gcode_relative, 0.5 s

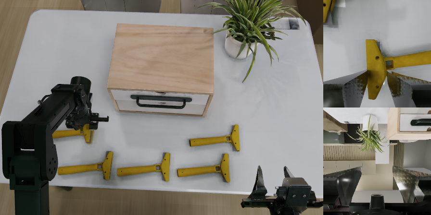R 264 -276 325, 97 0 -25, 0 100 1, 59. L 458 264 62, -6 9 -99, 1 100 9, 29. Camera 154 -14 969, 39 1 -92, 1 -100 -1

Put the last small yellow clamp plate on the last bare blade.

T1 G91 G1 X0.0 Y0.0 Z0.0 A0.0 B0.0 C0.0 S59.8
T2 G91 G1 X0.1 Y0.5 Z-19.4 A-0.1 B-0.1 C-0.3 S18.5
